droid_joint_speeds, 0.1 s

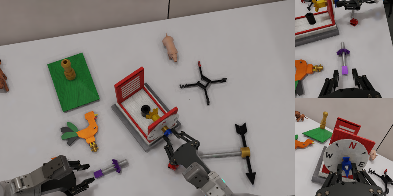R joints 46 35 -112 -77 32 -30 -53, 478 -67 93, 88 47 -2, 44 -81 40, 20. L joints -36 56 67 -77 -40 -6 -46, 418 159 62, 21 -80 -56, -97 -25 0, 31. Camera 183 39 1065, 39 -6 -92, -15 -99 0

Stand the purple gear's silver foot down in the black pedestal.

[0.00, 0.00, 0.00, 0.00, 0.00, 0.00, 0.00, 0.95, 0.01, -0.01, 0.00, 0.01, 0.01, 0.00, 0.00, 0.57]
